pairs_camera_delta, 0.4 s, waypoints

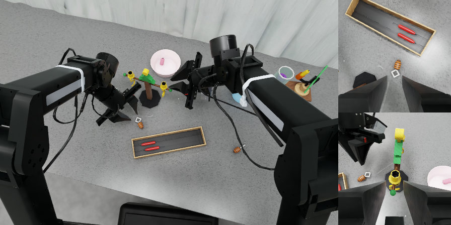R 11 -88 651, -76 6 65, 22 -91 34, 25. L -120 9 707, 38 45 81, -73 68 -4, 26. Camera 743, 2 -36 -93

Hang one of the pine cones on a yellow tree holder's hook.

R: position x=+0 y=+0 z=+0 rotation rx=+0.1 ry=+0.1 rz=-0.1 grip=+1 | L: position x=+16 y=+27 z=+29 rotation rx=+12.9 ry=-7.2 rz=+15.6 grip=+1
